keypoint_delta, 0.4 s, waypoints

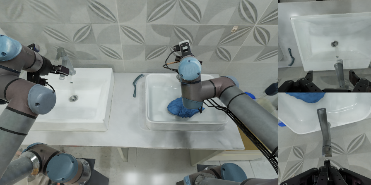R 258 580 604, 27 58 77, -94 0 34, 0. L -386 561 490, 0 88 47, -100 -3 5, 87. Camera 970, 0 83 56, 100 0 0

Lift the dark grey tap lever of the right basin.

R504503512496499502504499499
